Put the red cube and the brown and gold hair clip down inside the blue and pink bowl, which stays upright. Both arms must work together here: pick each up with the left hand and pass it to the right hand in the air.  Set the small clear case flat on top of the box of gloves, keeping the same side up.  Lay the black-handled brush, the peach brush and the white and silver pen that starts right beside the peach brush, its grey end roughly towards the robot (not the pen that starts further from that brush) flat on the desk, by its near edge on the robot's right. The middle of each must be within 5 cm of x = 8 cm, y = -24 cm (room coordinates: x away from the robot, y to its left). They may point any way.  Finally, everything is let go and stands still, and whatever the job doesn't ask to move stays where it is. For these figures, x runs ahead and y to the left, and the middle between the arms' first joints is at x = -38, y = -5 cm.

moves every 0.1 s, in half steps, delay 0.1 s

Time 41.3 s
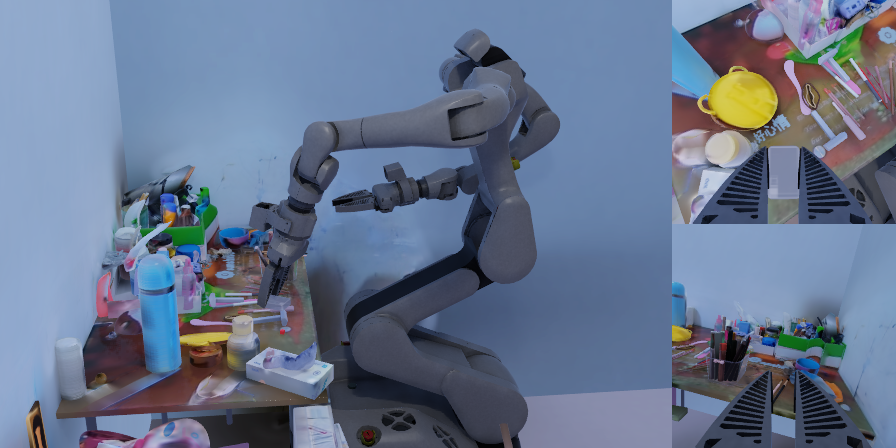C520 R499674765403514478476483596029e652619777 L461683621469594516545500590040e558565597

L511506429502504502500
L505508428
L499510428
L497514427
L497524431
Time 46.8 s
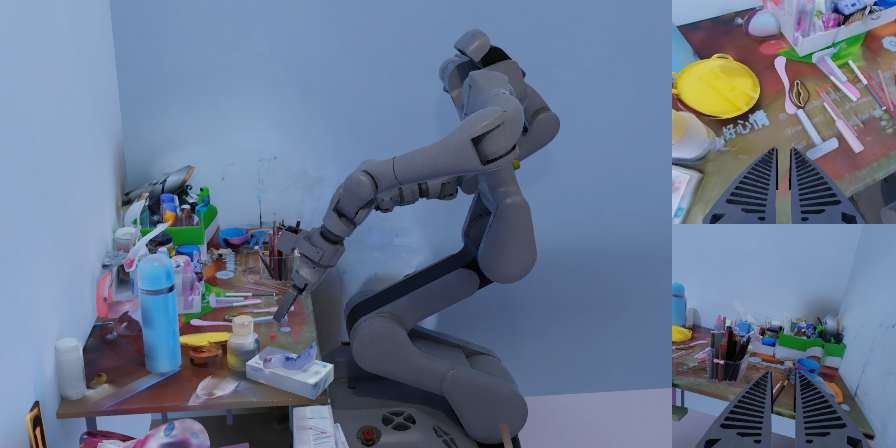C520 R499674765403514478476483596029e652619777 L466699634452586516532501595016e567575593

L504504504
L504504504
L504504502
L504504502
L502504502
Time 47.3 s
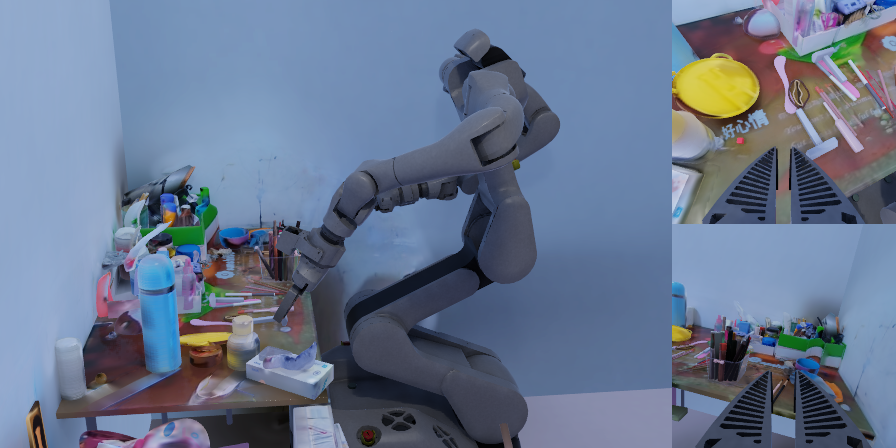C520 R499674765403514478476483596029e652619777 L466699634452586516532500595016e567575593

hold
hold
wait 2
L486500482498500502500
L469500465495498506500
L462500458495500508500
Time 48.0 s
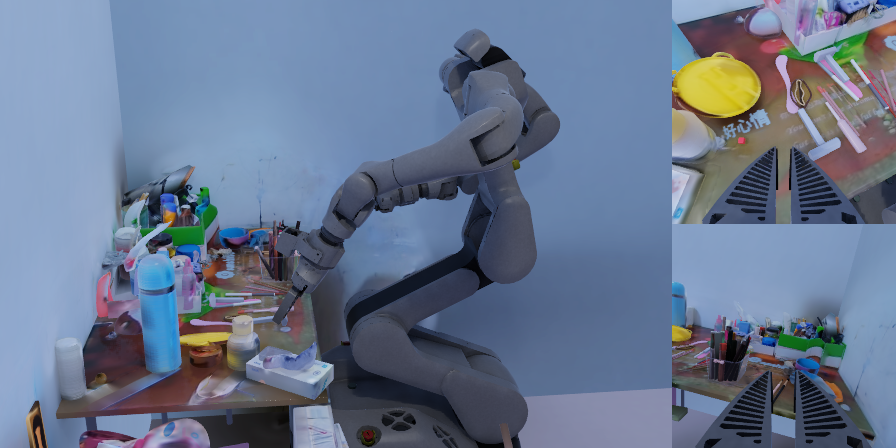C520 R499674765403514478476483596029e652619777 L464700632451586515531501595016e567575594

L464498462495500506500
L469498467495500506500
L472496475495500506500
L478496480
L481496484498500504500
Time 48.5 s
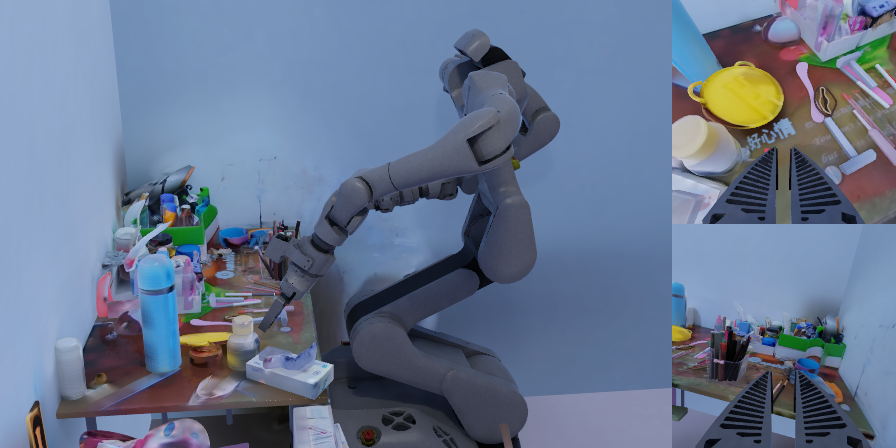C520 R499674765403514478476483596029e652619777 L458700624448584512530506595016e565575594

L483496486
L487496489498500502500
L487496491
L487496491498502504500
L489496491
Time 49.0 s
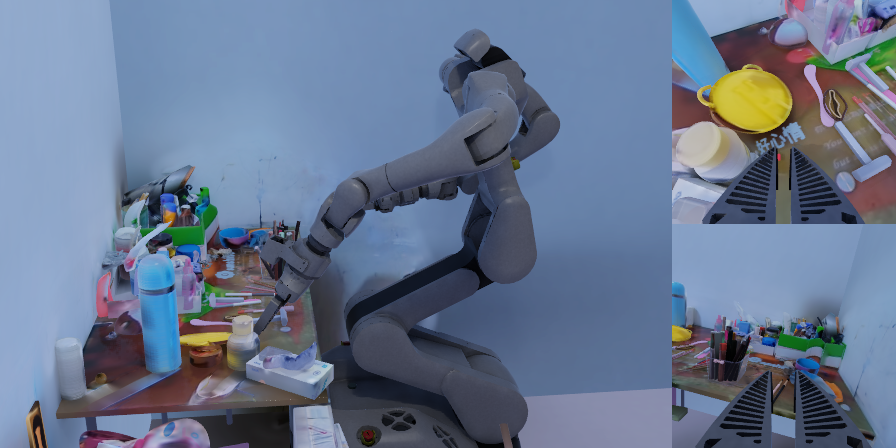C520 R499674765403514478476483596029e652619777 L455700621446584510530507595016e563575594

L489498491e492492503
L493498491498500502500e490490503
L484484496
L484484500
L496494504
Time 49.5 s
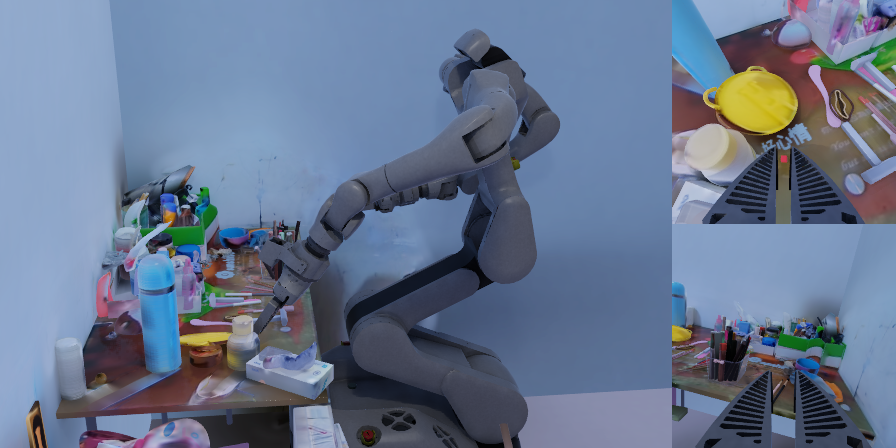C520 R499674765403514478476483596029e652619777 L454700619445583509530509595016e562574595

L498496502
L498496502
hold
hold
hold
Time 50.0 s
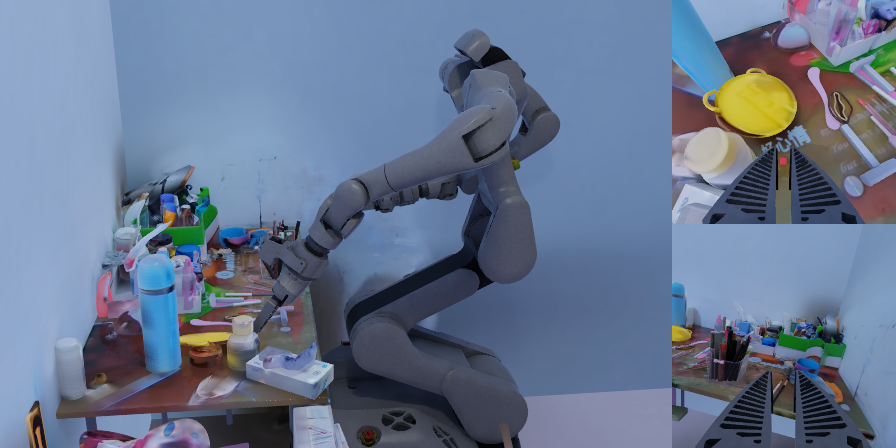C520 R499674765403514478476483596029e652619777 L453700620445583510530509595016e562574595

hold
L498512498
L498524496500498500500
L500532496
L502532498
L502526498
L502520498
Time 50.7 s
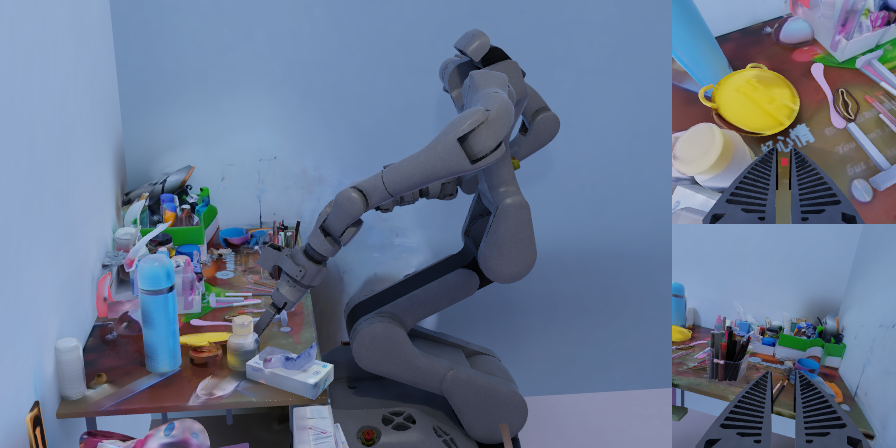C520 R499674765403514478476483596029e652619777 L452704619445583509529509595016e559576596

L502514498
L502512500
L504508500e487492505
L504506500e487490505
L500500500
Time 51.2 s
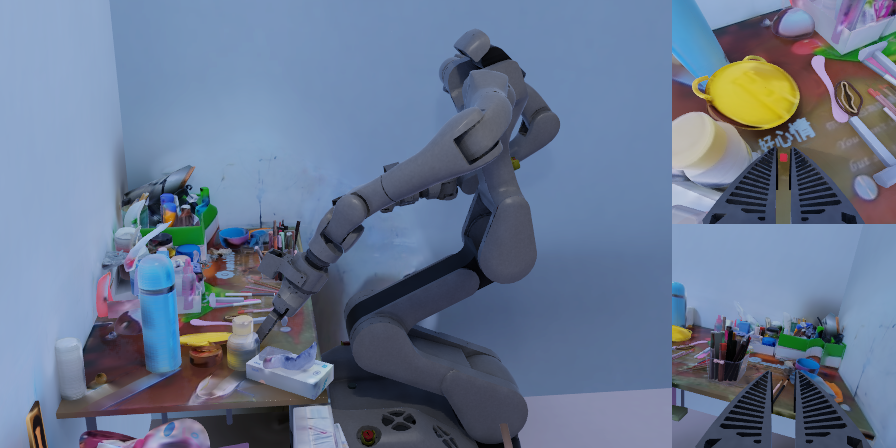C520 R499674765403514478476483596029e652619777 L453707619445583509529509595016e558576596

L500500500
L502498498
L500496500
L498496500
hold
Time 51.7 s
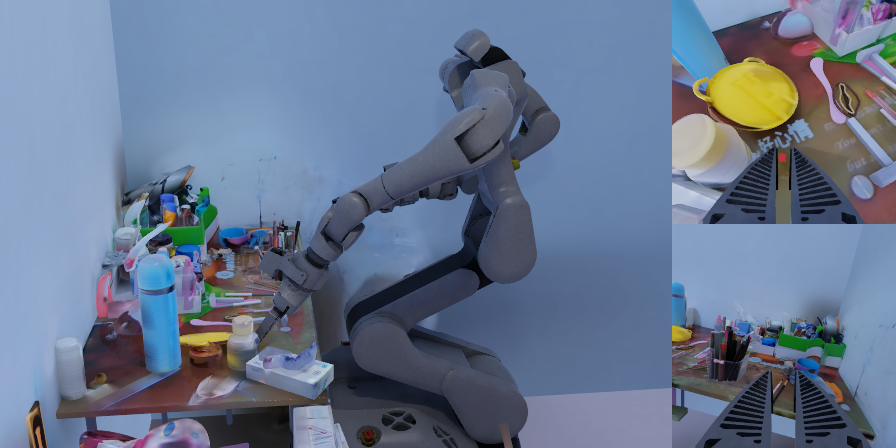C520 R499674765403514478476483596029e652619777 L453706619445583509529509595016e558575596

hold
L498500498494500499500
L496500500490498501500
L495502506494500501500
L498504504
hold
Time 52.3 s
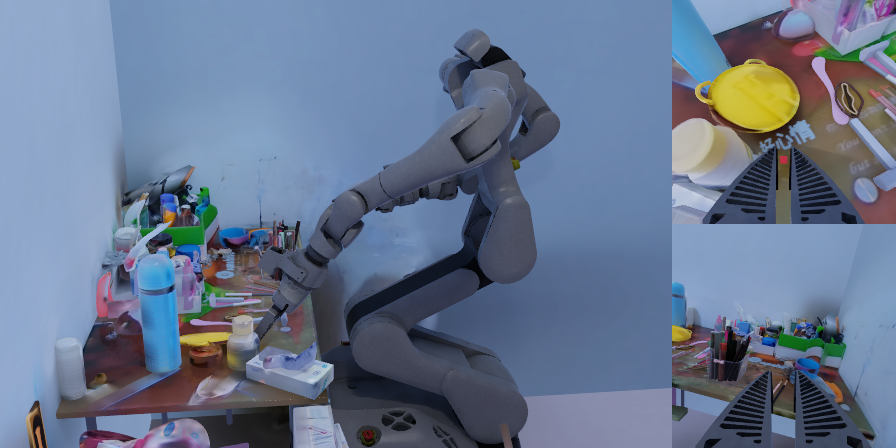C520 R499674765403514478476483596029e652619777 L453706619445583506529513595016e557575597

hold
L498500500500500500484
L498500500500500500484
L500500500500500500493
L500500500500500500493
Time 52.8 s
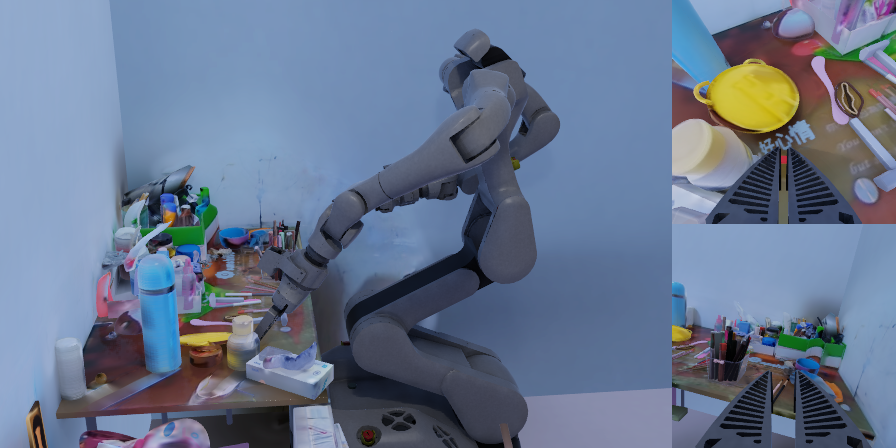C520 R499674765403514478476483596029e652619777 L453706619445583506529513595007e557575597

L500500500500500500493
hold
L500498500
L500486502
L502472502e506480499
L502452504e517472496
L493432505
L496454504
L500482500
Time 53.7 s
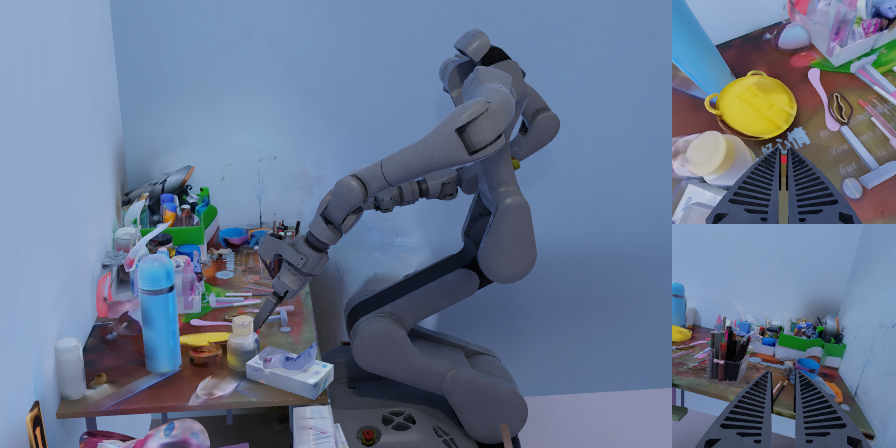C520 R499674765403514478476483596029e652619777 L453698621445583506529513595007e560571596

hold
hold
hold
hold
hold
hold
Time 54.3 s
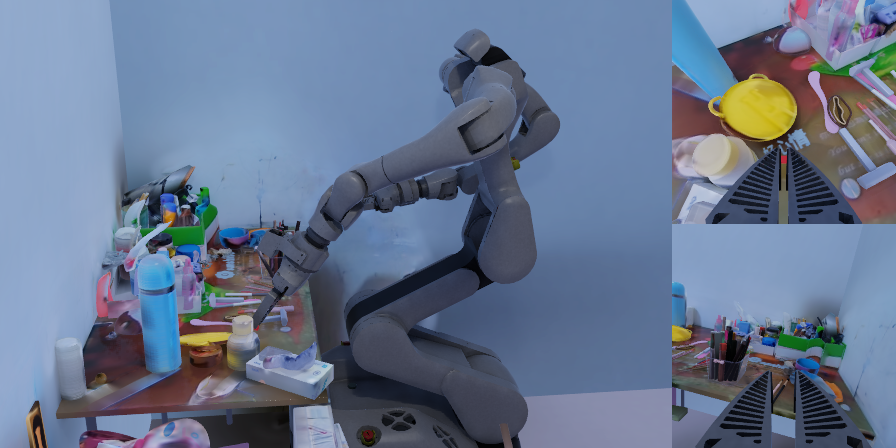C520 R499674765403514478476483596029e652620777 L453696621445583506529513595007e561570596

R478504496 L498486522502508498493
R458510494498500504500 L496470542502516496493
R441512490495502506500 L488456555502522496493
R435514488493502505500 L488452559504522496493
R433514489493502505500 L488452561504522496493
R456508494 L490470535502516498493
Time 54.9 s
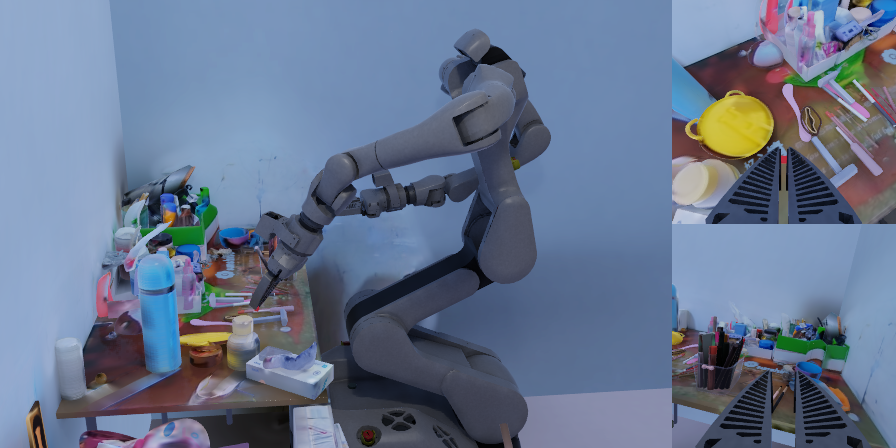C520 R488677763403511479477484596029e645629776 L452689633449585517543508590007e559566597

R457508492497502506500 L490472535500514500493
R445514488495502506500 L493466550502516498493
R433512489495502508500 L490458565502522498493
R452506493495500506500 L492472541500514500493
R454506493496502504500 L492474539500512502493
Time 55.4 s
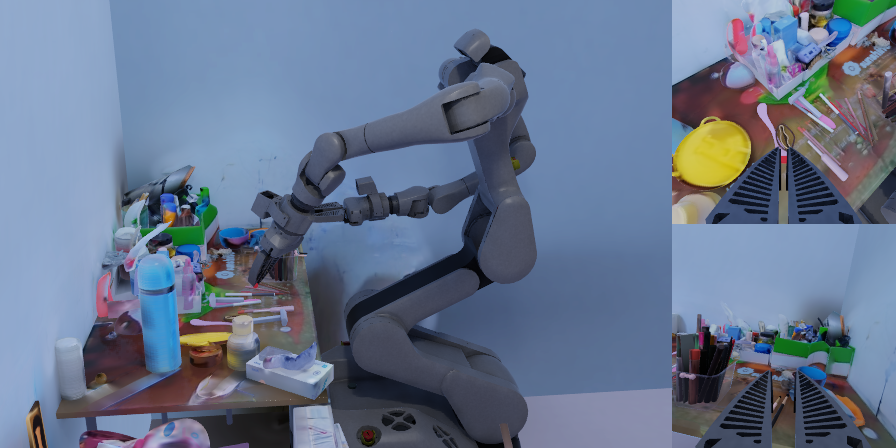C520 R476681761402506480479486597029e635640774 L450680645454585526555505583007e555562599

R447508491495502506500 L495470554502516502493
R439512490495502506500 L493462568504520502493
R457504492 L494476544502514502493
R468498495 L493476546500512504493
R472502495498502504500 L492472560501514506493
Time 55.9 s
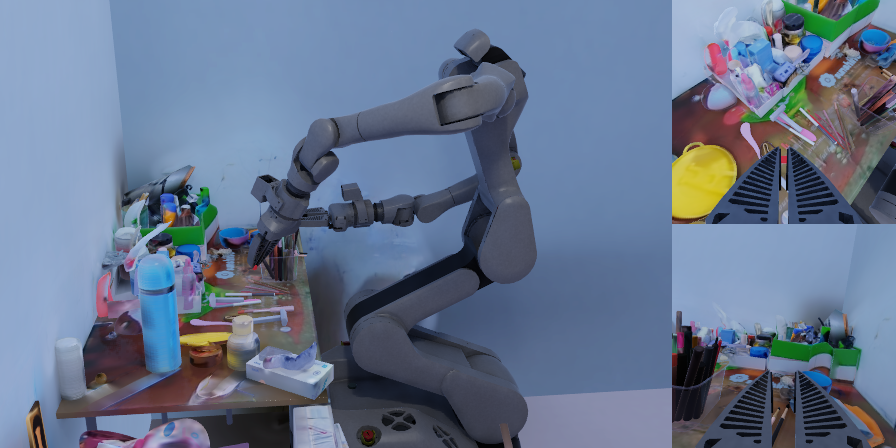C520 R465683760402503480480488597029e625648773 L449674656456584532565505576007e553559601

R470508495 L491466573501516506493
R479502494 L495478550502512504493
R490496497 L495478552501512506493
L494474562501514506493
L491466573501516508493
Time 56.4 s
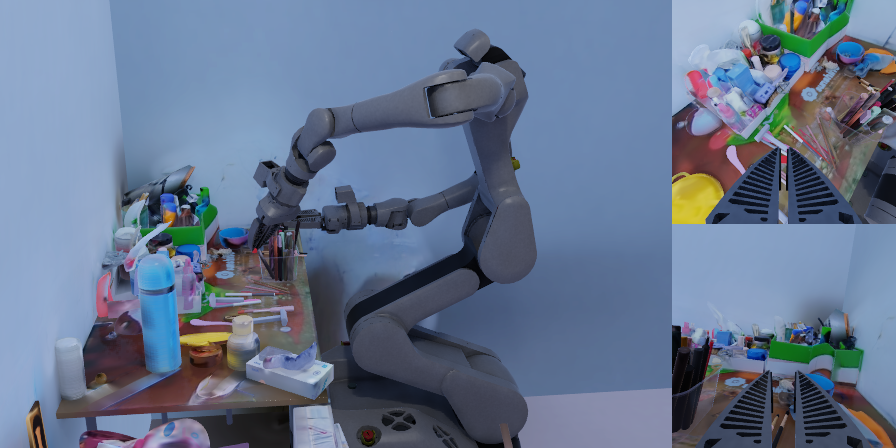C520 R460684759402501481481489598029e621650772 L448668670456582538572507569007e550556603

L495478552502510504493
L497482552502510504493
L496482564502512504493
L498480578502516504493
L501488554502512504493e483506510
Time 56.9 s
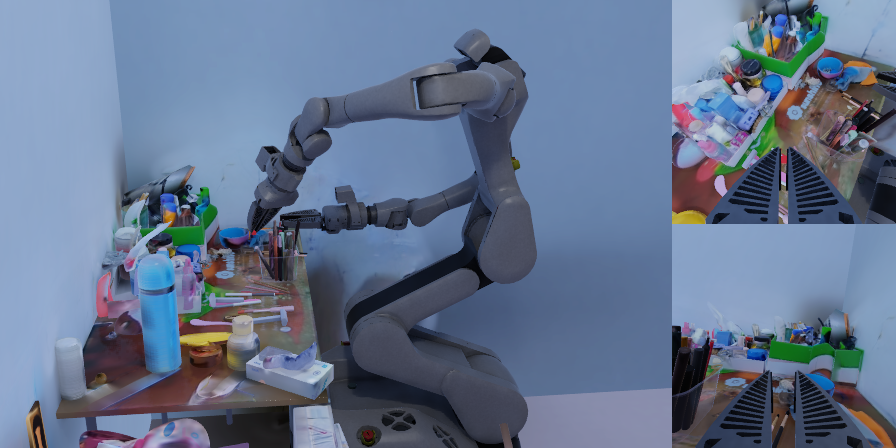C520 R460684759402501481481489598029e621650772 L447662684457580543579510561007e545554607

L501492554502510502493e481510508
L506502561500512500493
L507502573500514502493
L503500551502510502493
L503500555502510500493
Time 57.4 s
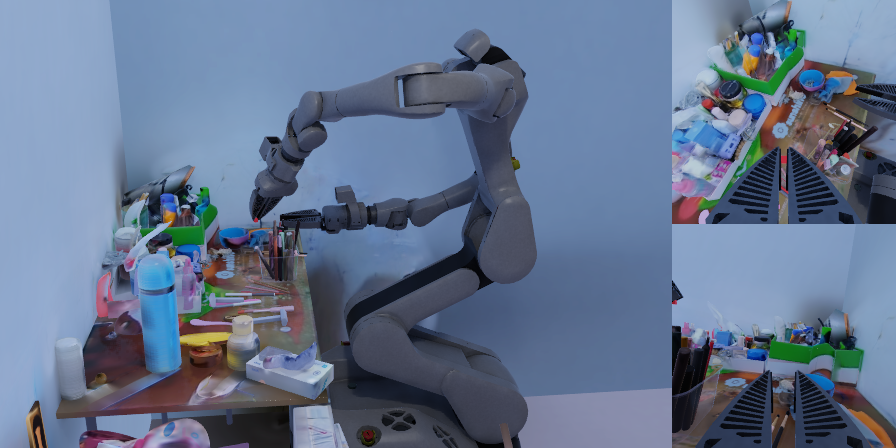C520 R460684759402501481481489598029e621650772 L447659699459578548584511553007e539554612

L503502567502512500493
L506500581502514500493
L505502555500510500493
L504502557500510500493e474514522
L503504569502510500493e469520527
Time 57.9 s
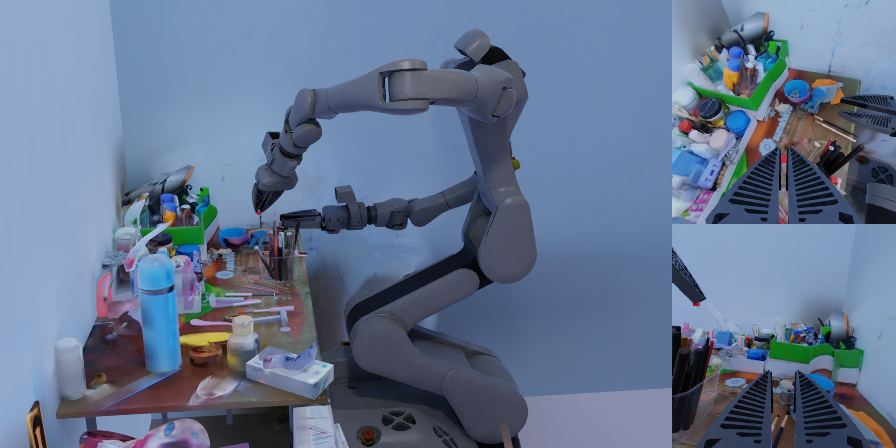C520 R460684759402501481481489598029e621650772 L447658714463577552588512545007e532554618

L511516573500512500493
L507512549500510500493
L505508555500510500493
L503508567500512500493
L508510581502514500493
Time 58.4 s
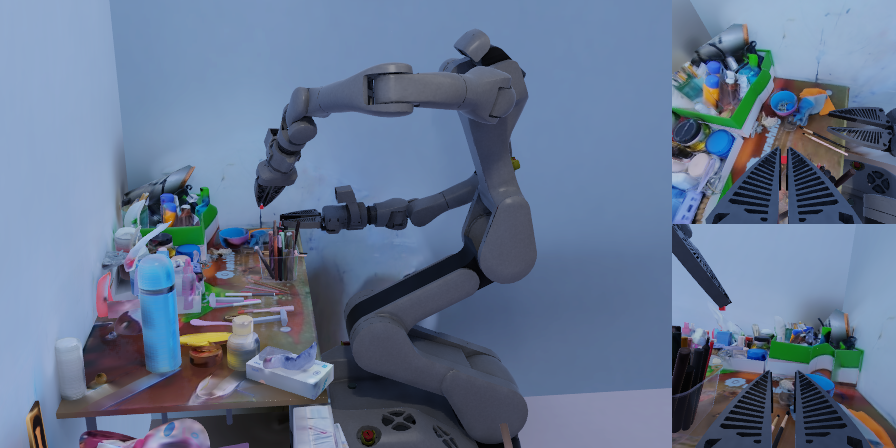C520 R460684759402501481481489598029e621650772 L448660728468577555592512538007e526556625

L505508555502510500493e477520528
L505518551502510498493e477526528
L509538555501512494493
L511542567501514492493
L507524551502510496493
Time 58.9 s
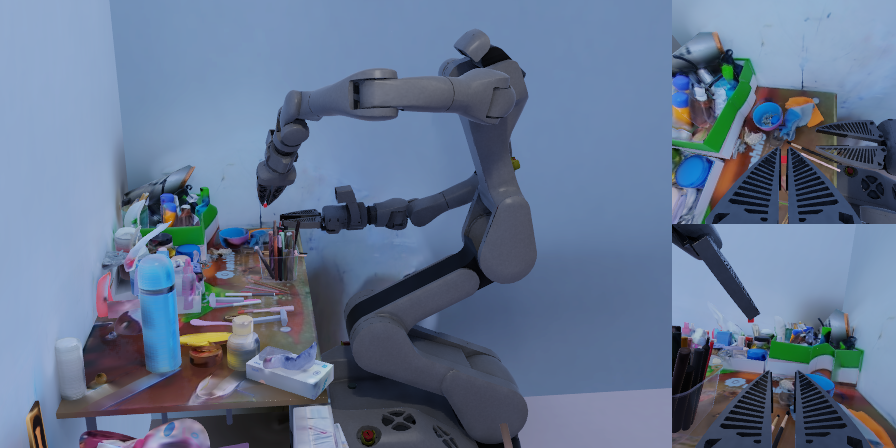C520 R460684759402501481481489598029e621650772 L449665742475577558595509529007e519560634

L508530541502508496493
L506538539503508494493
L508542539501508492493
L509538531501508494493
L508530525500506496493e490532519
